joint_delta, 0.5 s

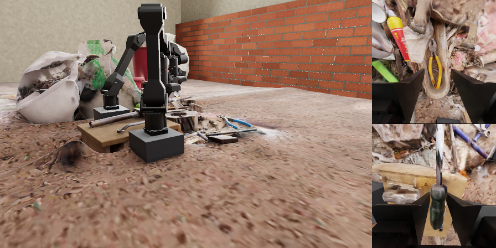R joints 56 91 57 -58 -1 43, 139 -28 283, -3 -2 -100, 21 -98 1, 28. L joints 12 124 101 -60 -3 8, 433 337 281, 10 7 -99, 6 -100 -6, 55. Camera -360 -952 480, 54 80 -27, 83 -56 0

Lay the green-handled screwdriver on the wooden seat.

R777470443528475802472 L500500500500500500499
